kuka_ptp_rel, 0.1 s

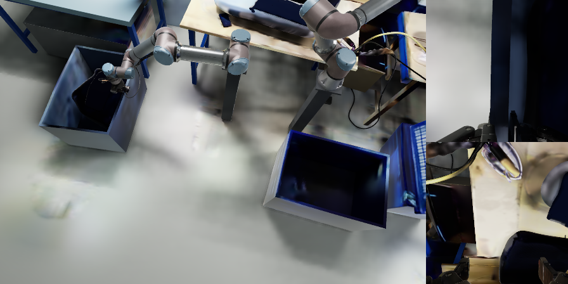R joints 44 -127 111 -94 -70 -41, 373 -369 1140, 47 0 -88, 2 100 1, 87. L joints 188 -3 44 -127 -95 95, -229 1090 403, 10 -4 -99, -6 100 -4, 20. Camera -1162 218 2044, 39 7 -92, 24 -97 3

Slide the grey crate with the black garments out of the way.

R: GRIP(87.6)
L: PTP_REL {A1 0.00, A2 0.38, A3 -0.92, A4 0.55, A5 0.00, A6 0.01}
L: GRIP(0.1)
